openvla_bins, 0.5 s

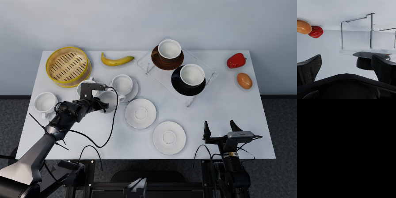R 291 103 753, -2 -76 64, -100 5 2, 99. L -225 10 801, 9 -14 99, -99 -9 8, 8. Camera 881, 0 -37 -93

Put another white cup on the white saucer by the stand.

128 128 128 128 128 128 255 174 127 134 126 139 172 0
